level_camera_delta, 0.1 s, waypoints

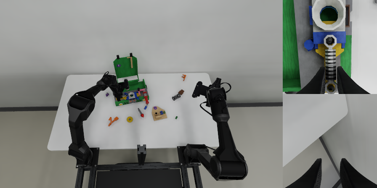R 377 670 402, 37 76 54, 29 -64 71, 23. L -140 907 509, 18 98 5, 21 1 -98, 12. Camera 991, 1 87 50, 100 -1 0

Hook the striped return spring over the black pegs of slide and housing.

R500500500500500499499 L499503500500499498488
